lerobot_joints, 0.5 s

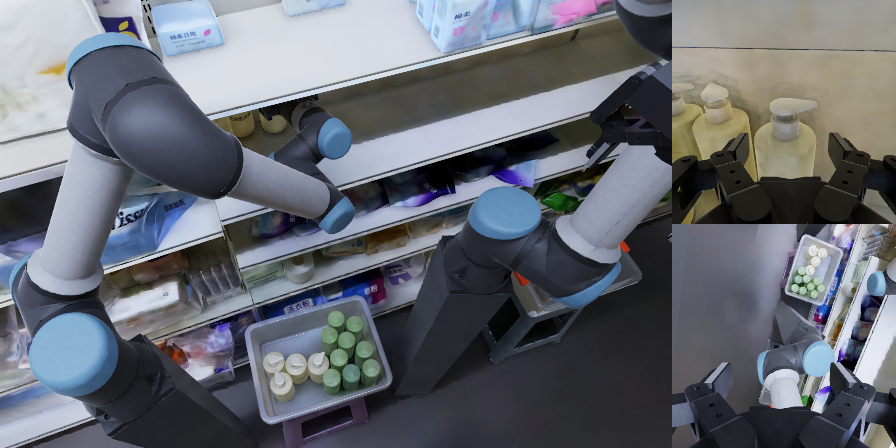R joints -132 -112 66 -40 -95 14, -196 -268 602, 10 -2 -99, 96 27 9, 85. L joints -182 -51 106 -162 -17 -72, 536 -88 144, 94 21 -28, 21 -98 -1, 70. Camera -327 66 939, 49 -17 -85, -34 -94 0
{"right_j1.pos": -131.7, "right_j2.pos": -111.6, "right_j3.pos": 65.6, "right_j4.pos": -40.0, "right_j5.pos": -94.6, "right_j6.pos": 14.4, "right_grip.pos": 100, "left_j1.pos": -182.0, "left_j2.pos": -50.5, "left_j3.pos": 105.5, "left_j4.pos": -161.7, "left_j5.pos": -17.1, "left_j6.pos": -72.1, "left_grip.pos": 83}

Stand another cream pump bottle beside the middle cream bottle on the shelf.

{"right_j1.pos": -131.7, "right_j2.pos": -111.6, "right_j3.pos": 65.6, "right_j4.pos": -40.0, "right_j5.pos": -94.6, "right_j6.pos": 14.4, "right_grip.pos": 100, "left_j1.pos": -183.6, "left_j2.pos": -54.2, "left_j3.pos": 106.7, "left_j4.pos": -154.4, "left_j5.pos": -16.6, "left_j6.pos": -77.4, "left_grip.pos": 83}
